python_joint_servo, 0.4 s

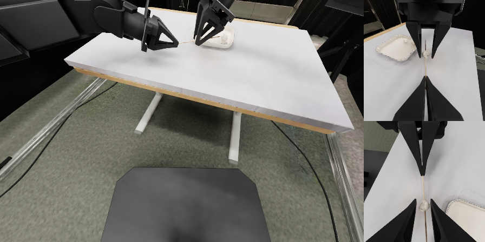R joints -97 24 93 -70 -98 51 64, 606 -20 55, -6 48 -88, 99 12 0, 29. L joints 85 -43 -88 89 86 -33 -24, 595 50 46, 16 -88 -44, -98 -18 1, 1. Torso joints 300. Base. Camera 219 24 226, 51 0 -86, 2 -100 1
right.servo_j([-1.687, 0.412, 1.624, -1.215, -1.714, 0.888, 1.123])
right.gripper.move(0.029)
left.servo_j([1.481, -0.744, -1.538, 1.556, 1.492, -0.574, -0.426])
left.gripper.move(0.001)
torso.move(0.300)
base.move(0.000, 0.000, 0.000)

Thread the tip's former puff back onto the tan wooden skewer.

right.servo_j([-1.686, 0.412, 1.624, -1.214, -1.736, 0.913, 1.143])
right.gripper.move(0.030)
left.servo_j([1.484, -0.740, -1.540, 1.565, 1.496, -0.565, -0.434])
left.gripper.move(0.000)
base.move(0.000, 0.000, -0.001)
